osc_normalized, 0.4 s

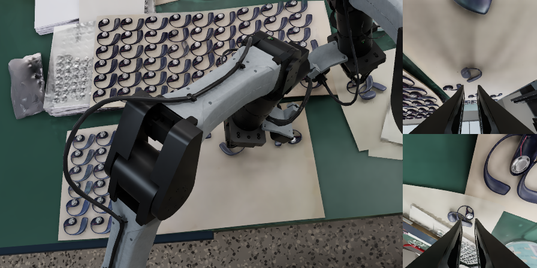R 410 -222 38, -13 -16 -98, 95 25 -17, 24. L 303 41 42, -4 42 -91, -100 -1 3, 24. Camera 7 -22 732, 41 16 -90, -4 -98 -20

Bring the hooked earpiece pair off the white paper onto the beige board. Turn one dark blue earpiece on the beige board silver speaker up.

[0.003, -0.004, -0.065, -0.001, 0.006, -0.003, 0.53, 0.022, 0.003, -0.043, 0.008, -0.008, 0.103, 0.53]
